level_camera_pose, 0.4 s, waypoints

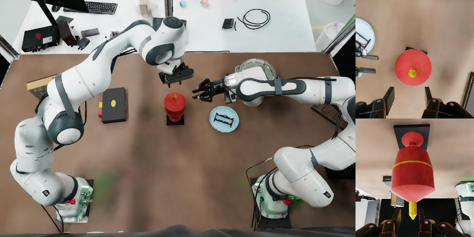R 91 940 597, -87 49 -2, 3 0 -100, 32. L -16 834 592, 0 100 -1, -95 0 -31, 51. Camera 1208, 0 90 44, 100 0 0
R523735399413549498503500400032 L496708398500600499405500469051

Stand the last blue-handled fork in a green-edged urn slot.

done
